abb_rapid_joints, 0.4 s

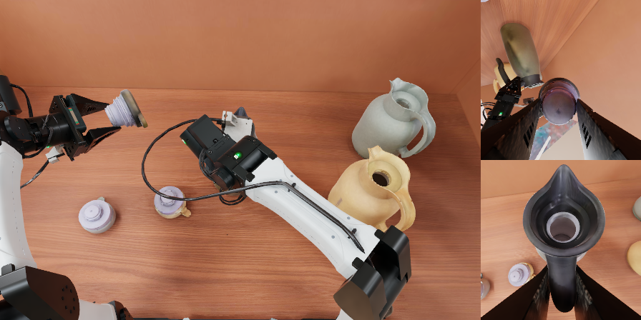R joints 47 105 100 -59 28 48, 358 10 225, 61 -5 -79, -13 -99 -4, 27. L joints 23 92 94 -60 58 -103, 383 265 333, 61 -66 -45, 79 48 38, 49. Camera 0 7 840, 50 -2 -87, 0 -100 2
T_ROB_R: MoveAbsJ [46.8,104.9,99.8,-59.0,27.9,48.2], vmax, fine, tool0;
T_ROB_R: g_MoveTo 27.2;
T_ROB_L: MoveAbsJ [23.3,91.7,94.2,-59.9,57.6,-102.5], vmax, fine, tool0;
T_ROB_L: g_MoveTo 48.5;

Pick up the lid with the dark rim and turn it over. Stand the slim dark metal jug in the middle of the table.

T_ROB_R: MoveAbsJ [46.6,106.0,99.4,-59.7,27.3,47.6], vmax, fine, tool0;
T_ROB_R: g_MoveTo 66.9;
T_ROB_L: g_MoveTo 24.4;
